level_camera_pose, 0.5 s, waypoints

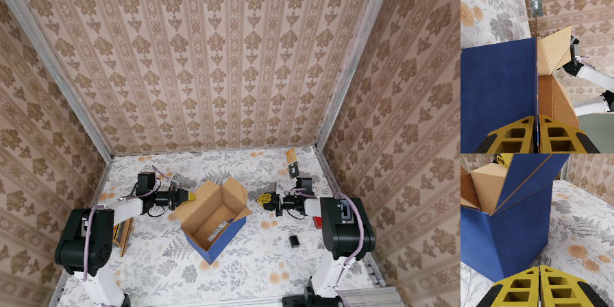R 115 781 451, -96 21 19, 19 0 98, 0. L -158 744 441, 98 18 10, 19 -97 -14, 3. Camera 896, -1 74 67, 100 1 0
R529695363404521519519500598000 L460686360598518510519403486003

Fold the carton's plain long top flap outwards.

L460687360598516509517402489040
